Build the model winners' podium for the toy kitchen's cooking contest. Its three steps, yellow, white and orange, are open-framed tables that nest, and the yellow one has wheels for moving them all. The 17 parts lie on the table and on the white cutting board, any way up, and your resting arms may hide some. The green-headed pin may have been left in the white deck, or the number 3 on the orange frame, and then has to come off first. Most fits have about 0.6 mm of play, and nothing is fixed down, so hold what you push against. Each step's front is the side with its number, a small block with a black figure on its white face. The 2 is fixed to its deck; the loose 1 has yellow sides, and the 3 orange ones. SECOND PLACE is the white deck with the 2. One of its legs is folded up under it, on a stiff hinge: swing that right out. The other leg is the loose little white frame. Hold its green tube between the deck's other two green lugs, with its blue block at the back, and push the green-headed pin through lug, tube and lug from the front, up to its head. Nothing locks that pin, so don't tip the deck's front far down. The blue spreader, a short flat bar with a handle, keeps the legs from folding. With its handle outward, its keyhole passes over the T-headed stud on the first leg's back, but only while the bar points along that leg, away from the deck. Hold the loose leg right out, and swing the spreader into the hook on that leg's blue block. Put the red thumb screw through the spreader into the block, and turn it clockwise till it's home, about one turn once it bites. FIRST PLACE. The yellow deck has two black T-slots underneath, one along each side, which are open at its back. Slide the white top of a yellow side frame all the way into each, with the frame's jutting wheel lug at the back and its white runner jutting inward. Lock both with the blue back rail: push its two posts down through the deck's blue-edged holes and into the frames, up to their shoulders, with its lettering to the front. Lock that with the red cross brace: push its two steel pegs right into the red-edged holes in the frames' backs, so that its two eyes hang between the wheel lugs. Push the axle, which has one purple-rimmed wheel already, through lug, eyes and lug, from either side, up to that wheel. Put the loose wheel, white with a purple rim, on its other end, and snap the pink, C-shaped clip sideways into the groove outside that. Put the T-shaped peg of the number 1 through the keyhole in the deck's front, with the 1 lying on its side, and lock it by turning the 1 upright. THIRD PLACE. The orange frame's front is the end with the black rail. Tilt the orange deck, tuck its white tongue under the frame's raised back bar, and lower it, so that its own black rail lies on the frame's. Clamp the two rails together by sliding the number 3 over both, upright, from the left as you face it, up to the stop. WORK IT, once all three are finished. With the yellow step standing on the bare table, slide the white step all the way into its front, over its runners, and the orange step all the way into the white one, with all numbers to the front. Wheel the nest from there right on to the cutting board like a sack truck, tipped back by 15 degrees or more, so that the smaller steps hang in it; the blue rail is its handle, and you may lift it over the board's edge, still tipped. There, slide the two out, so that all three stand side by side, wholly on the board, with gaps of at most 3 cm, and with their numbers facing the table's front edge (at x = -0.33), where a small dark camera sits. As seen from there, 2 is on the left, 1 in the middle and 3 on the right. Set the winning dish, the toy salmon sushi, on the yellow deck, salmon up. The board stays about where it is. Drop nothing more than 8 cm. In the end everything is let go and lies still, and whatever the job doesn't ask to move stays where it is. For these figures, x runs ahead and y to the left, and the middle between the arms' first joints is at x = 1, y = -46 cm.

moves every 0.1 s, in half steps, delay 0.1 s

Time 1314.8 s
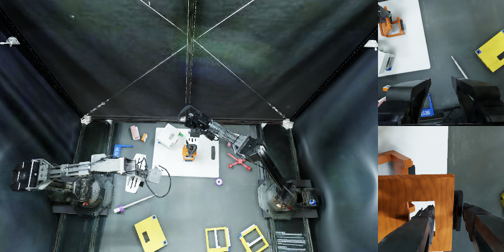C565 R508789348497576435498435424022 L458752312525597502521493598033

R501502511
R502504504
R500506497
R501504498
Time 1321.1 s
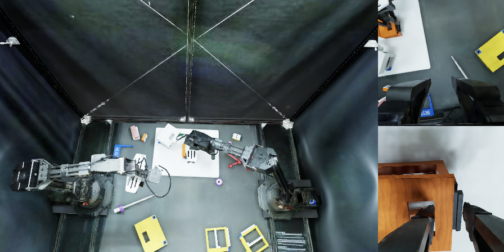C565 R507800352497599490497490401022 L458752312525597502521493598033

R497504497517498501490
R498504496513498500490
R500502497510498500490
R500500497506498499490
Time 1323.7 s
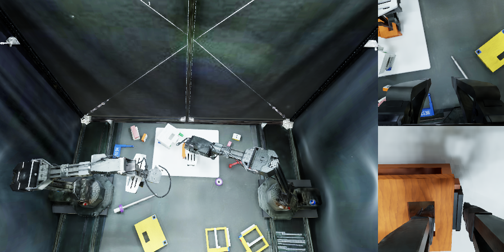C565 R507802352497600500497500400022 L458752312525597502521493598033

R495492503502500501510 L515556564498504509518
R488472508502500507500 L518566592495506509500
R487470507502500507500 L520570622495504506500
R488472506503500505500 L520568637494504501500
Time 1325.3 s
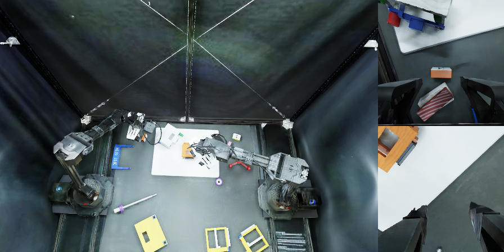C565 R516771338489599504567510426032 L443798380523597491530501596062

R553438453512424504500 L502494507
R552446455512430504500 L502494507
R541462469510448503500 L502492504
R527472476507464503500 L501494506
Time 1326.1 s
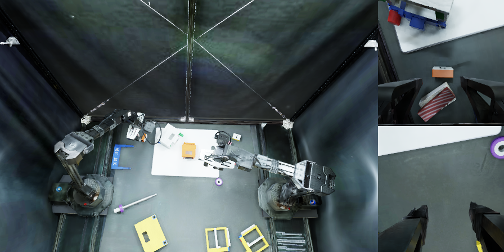C565 R527758327483598505595518476032 L443799381523597491530501595062

R495506506 L495494493
R496506505 L498492493
R497506503 L498490496
R497506503 L498488499
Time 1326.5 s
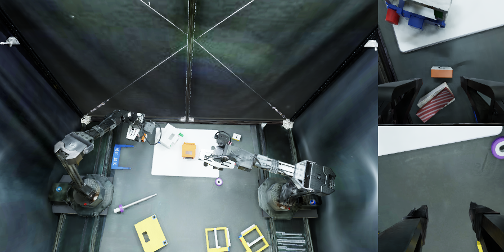C565 R527758328483598505595518476032 L442799381523597491530502596062

R497506503 L498488499
R496506505 L498490499
R496506505 L498492499
R496506505 L498496499
R496506505
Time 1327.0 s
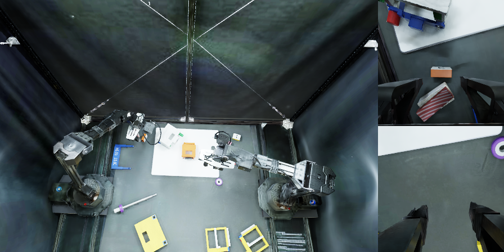C565 R527758328483598505595518476032 L442798380524597492530501595062

R496504505
R497504503
L497496500
R497500503
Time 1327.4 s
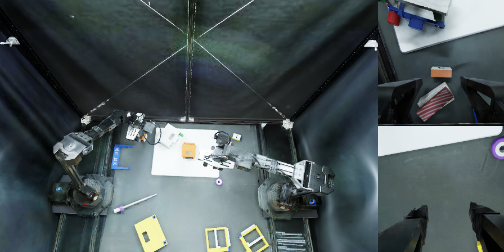C565 R527759328483598505595517476032 L442798380524597492530501595062

hold
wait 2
L502502507498502499500
L506508512500504497500
L510530500498508499500
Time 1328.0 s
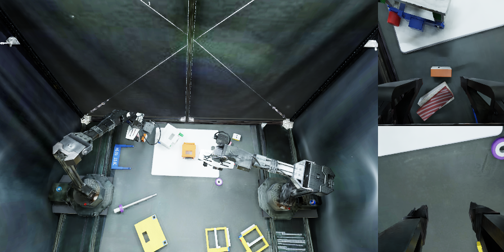C565 R527759328484599505596517476032 L442798380525597492530500595062

L514552483496510502500
L516556480495510503500
L515554481496510502500
L511546486496508502500
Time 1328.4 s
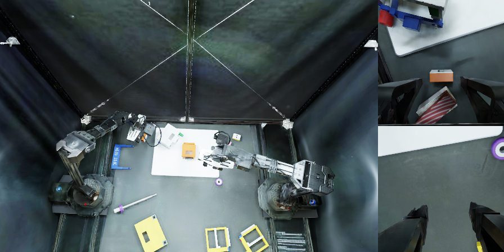C565 R527759328484599505596517476032 L444804380525596490534501594062

L510538490
L509528489
L507522488
L504516488496502502460
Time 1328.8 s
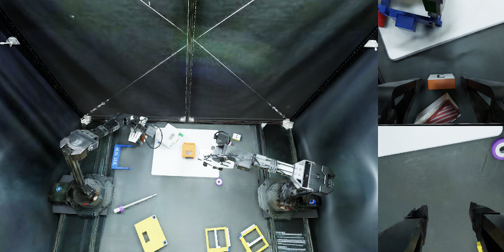C565 R527759328484599505596517476032 L445808380525596490536501593062

L503514490497502503460
L503514490497502503460
L503514490496502502462
L505512491496502502462
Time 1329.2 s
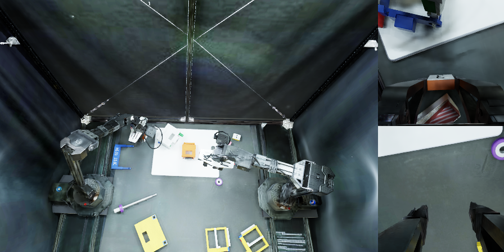C565 R527759328484599505596517476032 L445808379525596490536501593040

L505512491496502502462
L505514491
L505512491
L505514491
L505514491
L501510496499500502490
L499504502499498502490
L499504502
L499504502
L500506500
L500504500
L501504498
L502504501
L500506500
L501506498
L500506500
L502504501
L500506500
L502504501
L500504500
L500506500
L500506500
L500504500
L501506498
R509496492500490500500 L507492503502500501490
R518490484500480500500 L517476508506502499490
R534480474506460502500 L520452504504504498490
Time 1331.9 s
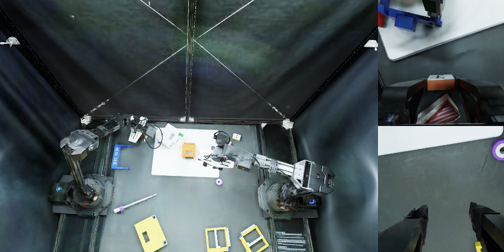C565 R527759328483598505596517478032 L445808379525596490536501593040

R552474468512446502500 L525434497504506498490
R564472459514432501500 L539414475501516498490
R571472454517424501500 L549404455501524498490
R565480458516432500500 L562392429501534498490
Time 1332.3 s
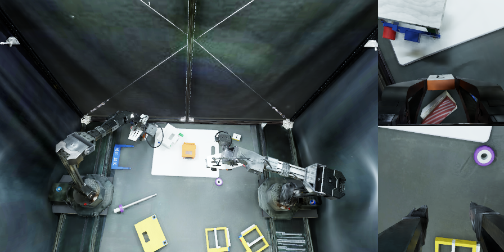C565 R533754324480598506598520509032 L447799379525596490538500592040

R556486463513442500500 L568386413501540498490
R539496475508462499500 L565388404503542500490
R525502482504476498500 L558394400503542500490
R514508489501490496500 L571428413502540501490
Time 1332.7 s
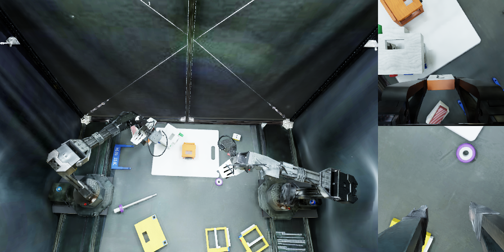C565 R542749318475597506587519545032 L457781364522596485558500582040

R509510492500494497500 L585462427499540502490
R505510491 L612508444499536502490
R503510493 L631538456499534502490
R503508493 L640562454500534500490
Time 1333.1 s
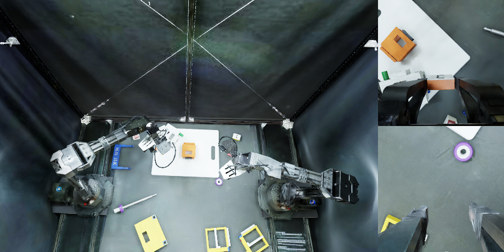C565 R544749317475597506586519548032 L473773350517596480576500564040

R503510493 L640574451500534500490
R502510494 L633582441500532500490
R503510493 L629584430500530500490
R502510494 L613582427500528500490
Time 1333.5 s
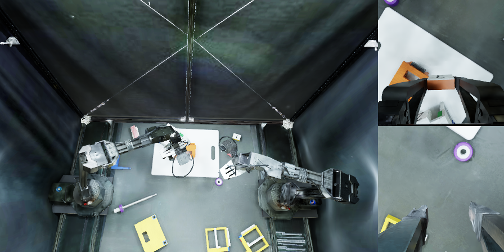C565 R544749317475597507585519549032 L495785342513596477587500549040

R503508493 L599580426500526500490
R502508491 L573560441501520498490
R502510494 L554542456500514497490
R502510494 L532522477500508497490
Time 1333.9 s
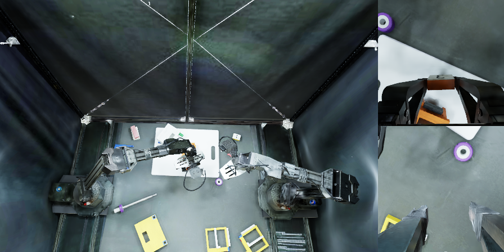C565 R544749317475597507585519549032 L509798331509596475593501537040

R502510494 L520508488
R502510494 L504502498500502500490
R498510496498500499500 L498500506500498500490
R499510494 L496500505
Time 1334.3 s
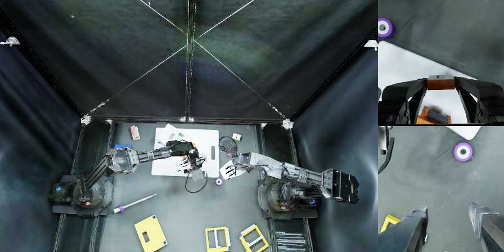C565 R544749317475597507585519549032 L511800330509596475594501535040

R501510496
R502510494
R501508496
R501508496
R501508496
R502510494
R499510494
R501510496
R501510496
R502510494
R502510494
R502510494
R501510496 L500508490500504503490
R499510494 L499522482499506504490
R501508496 L499532482
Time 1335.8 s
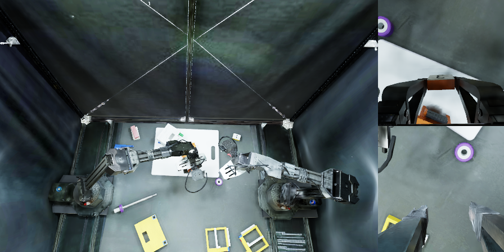C565 R543749317475597506585519549032 L511800331508596475594501535040

R500506497 L500544484
R501506496 L499546486
R501506496 L496544486
R499504494 L494538488
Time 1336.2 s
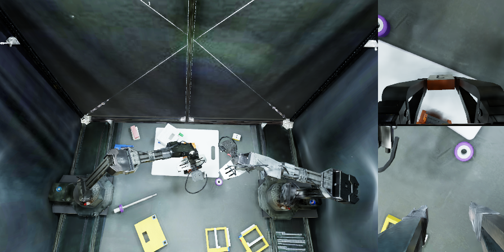C565 R543749317475597506585519548032 L511803330508596475594501535040

R501504496 L497532487
R500504497 L497524487
R500506497 L496522486
R500504497 L498514496499500502490
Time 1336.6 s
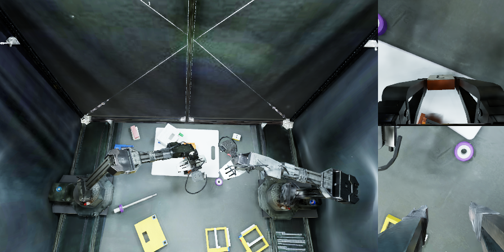C565 R543749317475597506585519549032 L511805330508596475594501535040

R501504496 L497506503
R501504496 L499506502
R500506497 L500506497
R501504496 L502506501
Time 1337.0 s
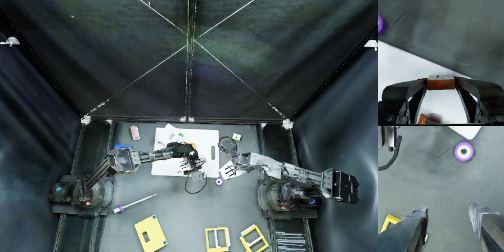C565 R543749317475597506585519549032 L511806330508596475594501535040

R501504496 L502506501
R500506497 L501506498
R500504497 L502506501
R501504496 L502506501
R501504496 L502506501
R501504496 L502506501
R500504497 L502506501
R500504497 L502506501
R500506497 L501504498
R500504497 L500504500
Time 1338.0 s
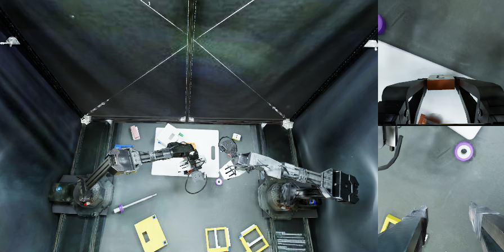C565 R543749317475597506585519549032 L511806330508596474594502534040

R501504496
R500504497 L500504497
R501504498
R501504496 L500504497
R500504497
R501516496498500493500 L498502499501500498518
R502528494498500490500 L496500499500500500517
R503524493498500493500 L493502497500500500515
R502514494 L493500497
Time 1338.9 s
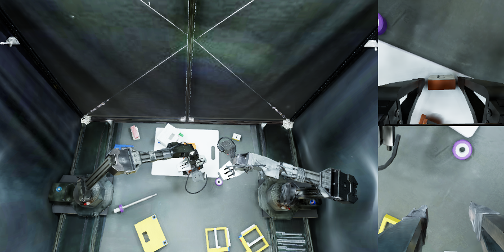C565 R544751317478597505586517548032 L511806330508596475594501534054

R500508497 L500486503501500498500
R500506497 L510470510502500494500
R501504498 L507454513503498497500
R501504496 L503442515
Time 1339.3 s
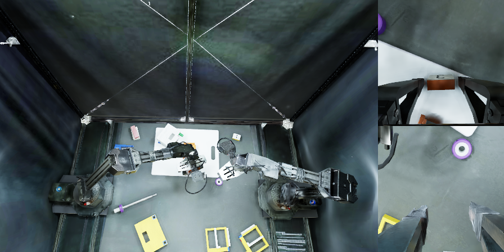C565 R544752316478597505586517548032 L511806331508596475594501534055

R503504497 L481426495503492500500
R501504498 L463414475502486504500
R503504497 L444390465503472505500
R501502496 L433376456506464505500
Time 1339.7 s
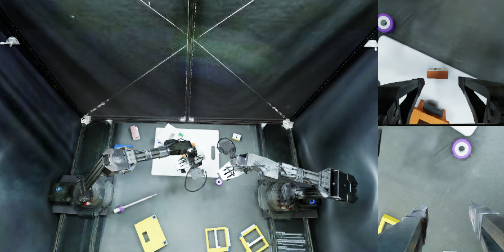C565 R544752316478597505586517548032 L508795331509597476591502542055

R501504496 L421370449509458502500
R501502496 L410372445509456502500
R502510501501502496531 L402388449507454501500
R499518504503504493531 L400402452506456499500
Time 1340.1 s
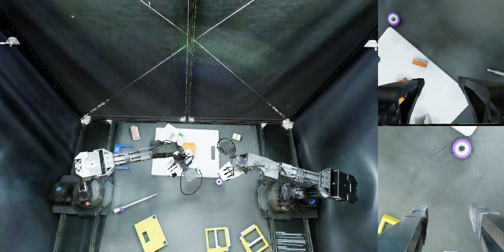C565 R544752316478597505586517548039 L495773324513598483576502566055

R492544519517516485518 L418432462504466501500
R488568531528524479500 L437454470504476501500
R478594544546528475500 L464480481502488501500
R467610553559532475500 L480494489
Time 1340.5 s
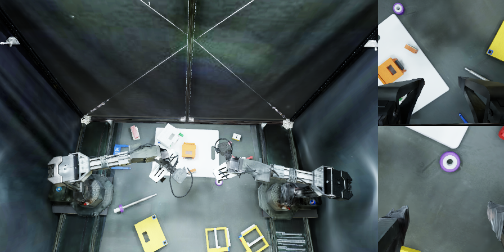C565 R542758320486598515591507540063 L483761319516598488561500579055

R451612551571524485500 L489504494
R440610542579514495500 L492506494
R424604518576496510500 L494504495
R412600498575484519500 L494504495
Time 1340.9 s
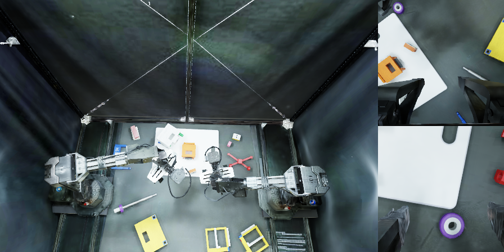C565 R533780329501582557597486518063 L481760318517598488560500580055

R409588475561472526500 L495504493
R415580459550464527500 L494504495
R436556461534468522500 L495506496
R457538468521474515500 L494506495
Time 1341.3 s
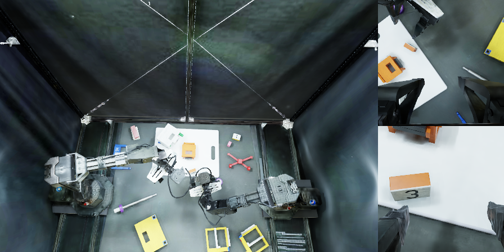C565 R519794326484559579597494524063 L481760318517598488560500580055

R480516486512486507500 L494506495
R494504495506494502500 L497504495
R499490502 L498504499
R496482502502500504500 L502504504500498500500
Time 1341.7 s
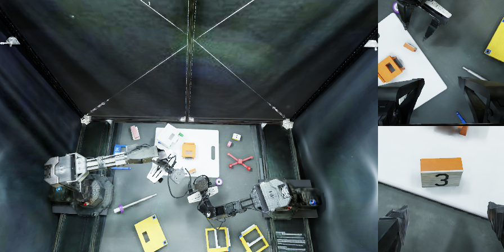C565 R513800322472551581594497534063 L481760318517598488560500580055

R496484502 L502504504
R497484503 L502506501
R497484503 L502506501
R497484503 L502506501
R497484503 L499506502
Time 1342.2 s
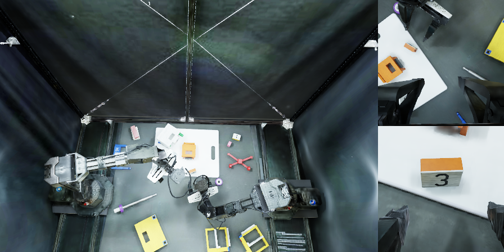C565 R513800322472551581594497534063 L481760318517598488560499580055

R497484503 L502504501
R499486502 L499506502
R499490502 L499504502
R500496500 L499506502
L499506502
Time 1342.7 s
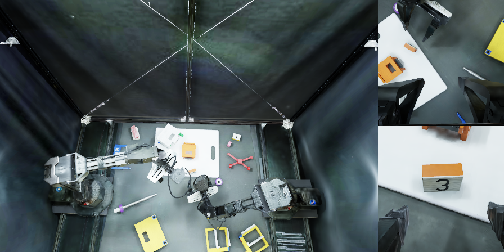C565 R513798322472550582594498534063 L481760318517598488560499580055

L499506502
L499506502
L502504501
L500506500
R500498510 L499504502
R497498516500498503500 L499506502
R495514529500498500500 L499504502
R499532540500498497500 L499504502
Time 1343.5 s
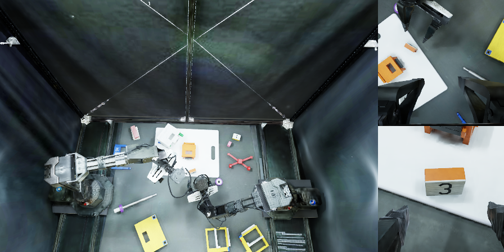C565 R512797323470550581594500535063 L481760318518598488560499580055

R497536542 L499506502
R498536537501496496500
R491526526 L498504499
R485518521500498500500 L498506499
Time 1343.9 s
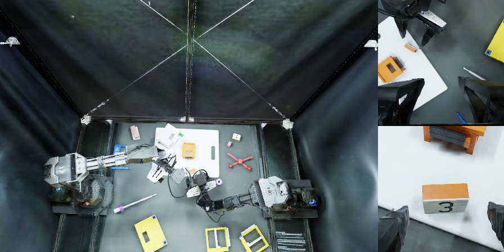C565 R510800329468550581593500536063 L481760318518598488560499580055

R489516514 L500504500
R491512511 L499504502
R498512506500500497460 L499504502
R497508503500500497460 L498506499
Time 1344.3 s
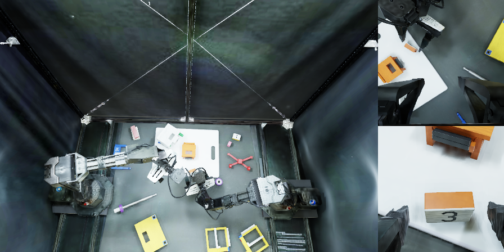C565 R509802331467549581593500537056 L481760318518598488560499580055

R497508503498502499460 L498504499
R497508503498502499462 L498504499
R500510503500502497462 L499504502
R502510504500500497462 L498504499
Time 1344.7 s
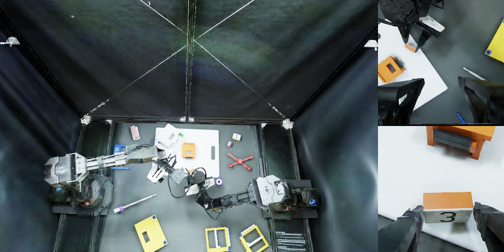C565 R509802331467549581593501537040 L481760318518598488560499580055

R502510504 L498506499
R502510504 L498504499
R502510504 L498506499
R502508504 L499506502
R504508501
R507506501 L498506499
R507506501 L499504502
R507506501 L498506499
R507506501 L499506502
R507506501 L499506502
R506506499
R504504501 L499506502
R506506499
R504506501 L498506499
R504506501 L498504499
R504506501
R506506499 L498506499
R504506498
R504506498 L498504499
R503506500
R504496501 L513502516502492501500
R506488502 L528500533502486501500
R500468500 L552500563501474498500
R494454498 L567500585500466497500
